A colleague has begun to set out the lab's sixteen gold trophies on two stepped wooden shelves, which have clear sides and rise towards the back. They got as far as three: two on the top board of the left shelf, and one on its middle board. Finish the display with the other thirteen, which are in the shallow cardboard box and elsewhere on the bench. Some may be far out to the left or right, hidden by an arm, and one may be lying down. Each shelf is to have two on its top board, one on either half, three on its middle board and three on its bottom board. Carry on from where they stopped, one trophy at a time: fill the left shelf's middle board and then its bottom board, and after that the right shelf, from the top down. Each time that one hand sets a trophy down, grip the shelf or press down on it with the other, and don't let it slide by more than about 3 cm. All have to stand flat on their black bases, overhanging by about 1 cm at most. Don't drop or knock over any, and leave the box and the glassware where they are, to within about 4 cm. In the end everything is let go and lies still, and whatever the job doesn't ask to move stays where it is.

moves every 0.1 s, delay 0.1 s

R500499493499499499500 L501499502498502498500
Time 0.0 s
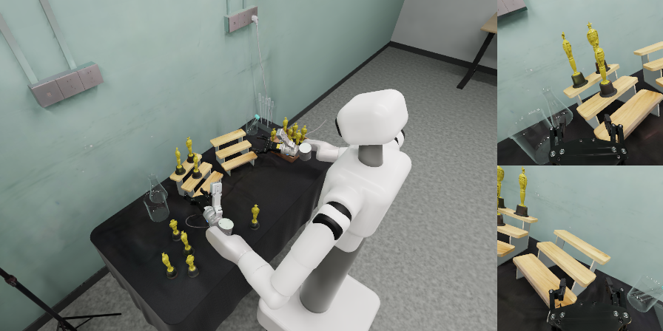C544 R512746552405506532528468590071e647725502 L442746465442505581578532554070e527727349

R501499486498497499500 L501499503497504495500
R502497469496493497500 L501494507493509490500
R504497456495490495500 L502492509488513486500
R504493440494487494500 L502487511486515486460
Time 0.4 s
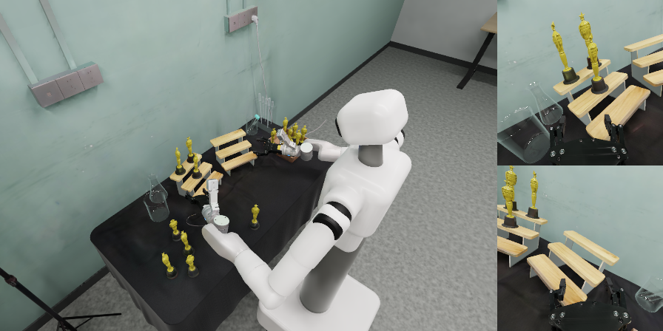C544 R512745544404511525521471593071e650724502 L444747467452520586587525543070e523723348

R505494432493486492500 L504488513484515486460
R505492428493485492482 L508493513481514486460
R506492428493485492482 L511495513480514487462
R506492428494486491488 L509503512481512490473
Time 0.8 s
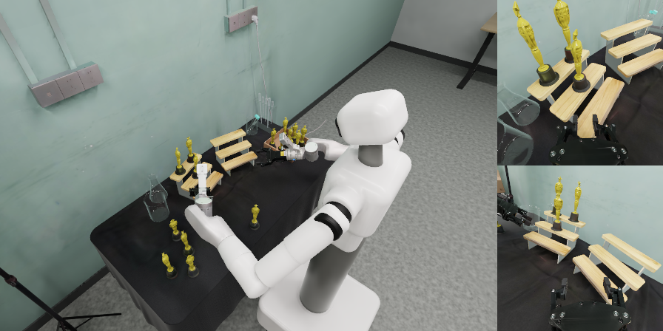C544 R514742517403523504500479598060e657721503 L449747472480551584598510517019e511714354

R505491428495486491500 L505511511482510492490
R504490428495486491500 L504517508488507494500
R503489429496486491500 L501518506493505497500
R502487429496486491500 L501517502496503499500
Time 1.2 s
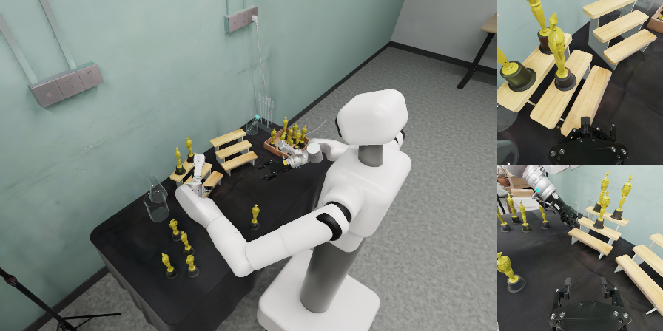C544 R518741488409538484478488597053e656721504 L452752475498569573600500503000e502706365

R502486428496486492500 L501511503
R500487434498488493500 L500505502
R500489441498489493500 L500502501
R498491453499491495500
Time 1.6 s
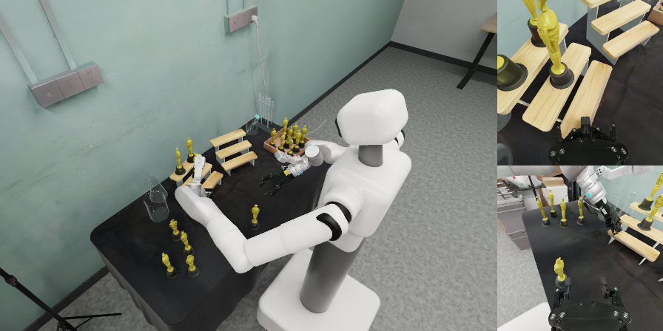C544 R520738461420550467460497592053e647724503 L452756476499570571600500501000e502706367

R497493461499493497500
R496498475499496498500
R495500486
R496502496
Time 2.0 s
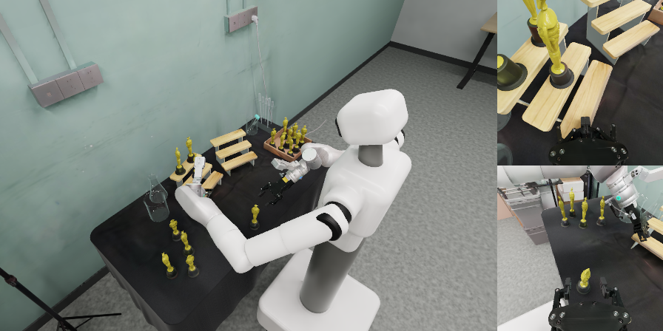C544 R520737447425553459452500588053e638728501 L452756476499570571600500501000e502706367

R499501498e497497505
Re498497506
hold
hold
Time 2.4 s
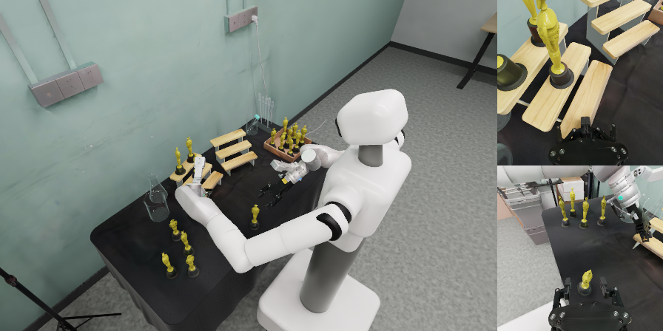C544 R519737446425553459453501588053e637727502 L452756476499570571600500501000e502706368

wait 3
R500505502 L500503500
R501511503 L500507501
R501520503 L500509501
R501527502 L500510500
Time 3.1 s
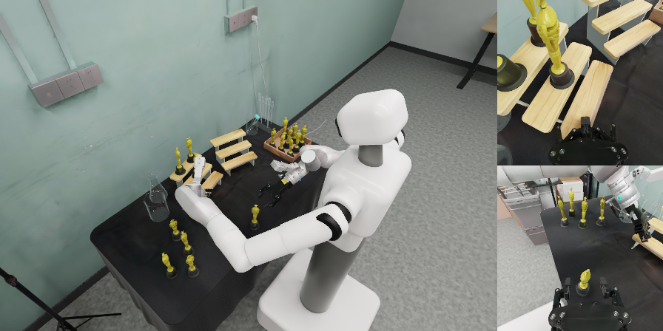C544 R519739447425552460453500588053e638727502 L452757476499570571600500501000e502706368

R492527496 L500509499
R483524491 L501509499
R478516488 L501507499
R479513489 L502507498
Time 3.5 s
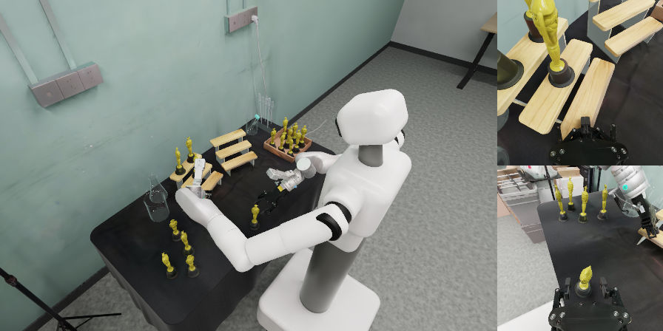C544 R515749445426553460453500588053e636728500 L452760476499570571600500501000e502707369

R485509492500499500490 L501505498
R491506495500499500490 L501503498
R496502498501500500460 L501502499
R499500499500500500460 L501502499
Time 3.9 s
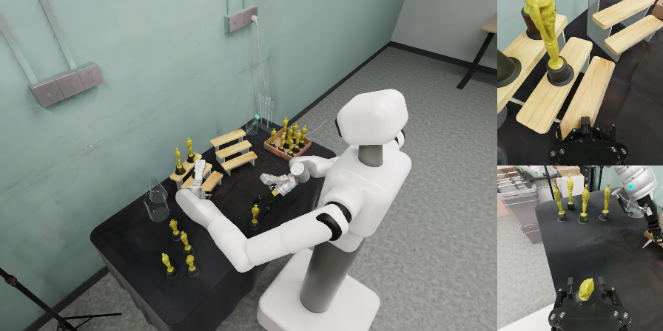C544 R510753442426553459452500588038e631729498 L452761476499570571600500501000e503707369

R500499499500500500469 L501502499
R500499499500500500472 L501502499
R500499500500500500472 L501502498
R500499500500500500472 L501502498
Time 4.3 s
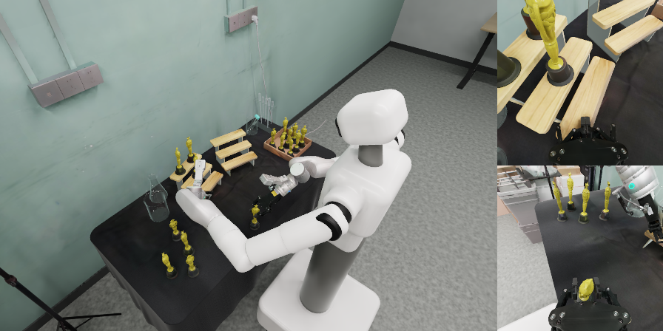C544 R510753442426554459452500588029e631730498 L452761476499570571600500501000e503707369

R500499500 L500502499
L500502499
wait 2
R498493501
R497488503
R486479515500502501490
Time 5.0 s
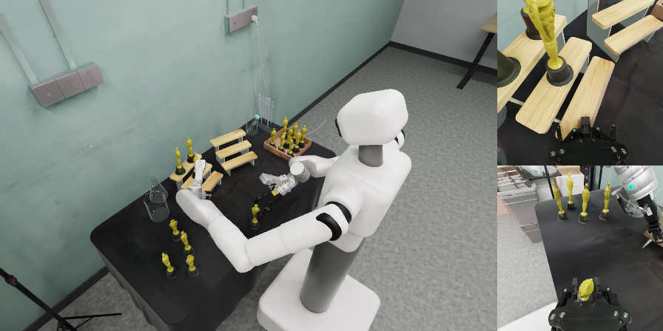C544 R509752443426554460452500588029e630729499 L452761476499570571600500501000e503707369

R478476525500504501490
R467473538500506501490
R462475544500506500490
R458475549501507500490
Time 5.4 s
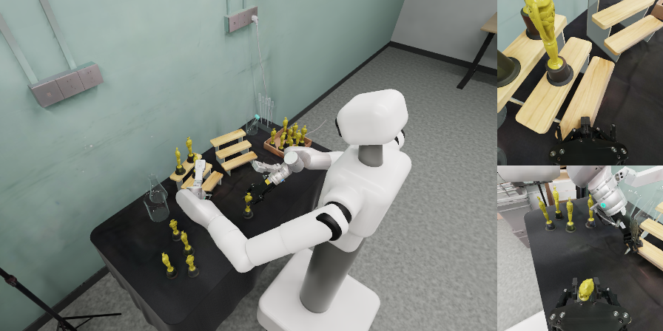C544 R500742453424554464457501590029e623727500 L452761476499570571600500501000e503707369

R458476549501507500490
R457477549500507501490
R457478550500507501490
R458479550500507500490e466473513
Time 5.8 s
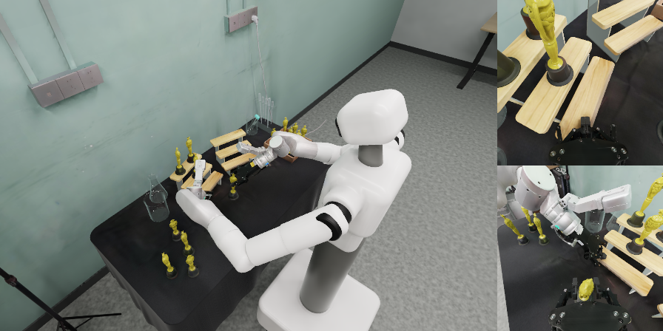C544 R483734473421554471466501594029e609721504 L452761476499570571600500501000e503707369

R457478550500507500490e465470512
R457479550501507500490 L500501499
R457480548501507500490
R460483544501506500490
